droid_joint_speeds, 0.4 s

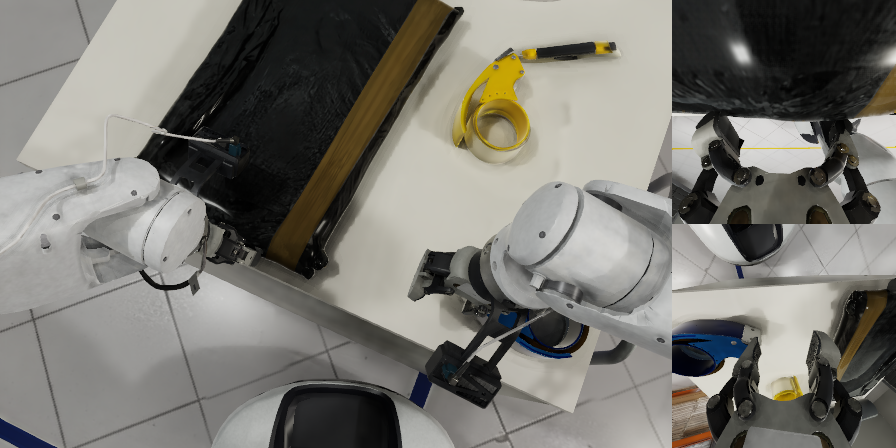R joints 38 -46 -35 -118 -83 -57 -14, 323 -105 95, -7 29 -96, 35 90 25, 66. L joints 158 41 -149 -113 -20 35 -50, 384 192 26, 15 -6 -99, -35 -94 0, 120. Camera 231 15 760, 24 2 -97, 8 -100 0

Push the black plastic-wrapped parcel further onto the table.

[0.38, -0.20, -0.45, 0.10, -0.98, 0.50, -1.18, 0.51, -0.13, 0.01, 0.02, -0.08, -0.11, 0.09, 0.02, 0.00]
